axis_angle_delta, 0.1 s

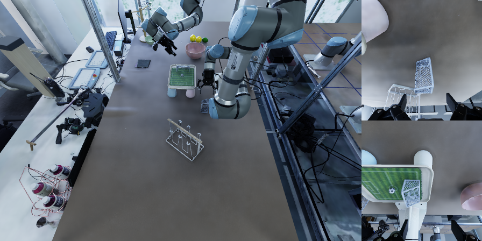R 465 -118 225, -70 1 -71, -2 -100 0, 88. L 226 266 137, 6 71 -70, -100 8 0, 88. Camera 376 1125 1004, 3 -58 -81, -100 -4 -1

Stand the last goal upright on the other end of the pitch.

right position: 0.0 0.0 0.0; rotation: -0.50 0.86 -0.11 0.1
left position: 0.1 0.4 -0.4; rotation: -0.07 0.19 0.98 0.4; gripper: 6.9
